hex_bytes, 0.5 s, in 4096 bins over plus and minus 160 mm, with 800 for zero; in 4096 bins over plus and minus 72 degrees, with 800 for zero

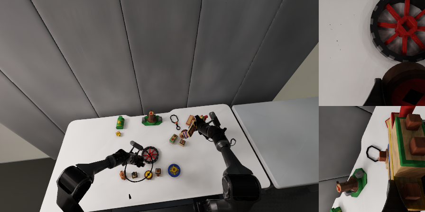R 210 775 510, -13 72 69, 45 66 -60, 31. L -153 931 364, 22 92 32, 85 -2 -52, 51. Camera 1007, -2 76 65, 100 3 0

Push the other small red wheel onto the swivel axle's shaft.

4B5702A2388E7D6806FFF9B48957AC89D9AC986E39
